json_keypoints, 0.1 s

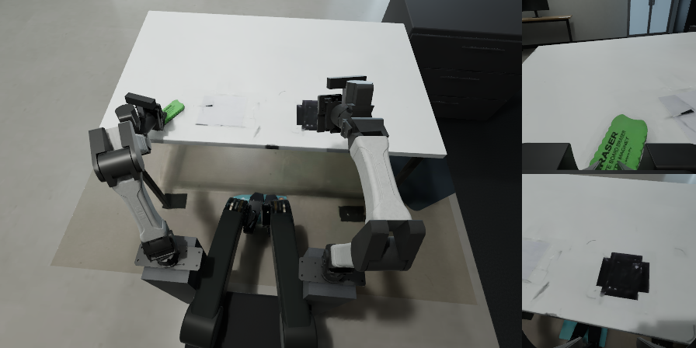R 375 -199 195, 80 18 -58, 22 -98 -1, 59. L 499 380 25, 96 -17 -21, -18 -98 -4, 18. Camera -199 -32 852, 50 2 -87, 8 -100 2
{"right": {"points": [279.9, -220.9, 263.9, 366.8, -160.6, 194.9, 383.8, -237.7, 194.2]}, "left": {"points": [383.8, 399.8, 51.1, 495.8, 361.0, 24.5, 502.7, 398.8, 26.1]}}

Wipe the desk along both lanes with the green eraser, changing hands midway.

{"right": {"points": [298.6, -205.1, 235.3, 379.2, -135.2, 169.3, 405.3, -203.8, 169.3]}, "left": {"points": [350.1, 424.0, 32.2, 456.0, 378.2, -6.2, 465.2, 416.9, -6.5]}}
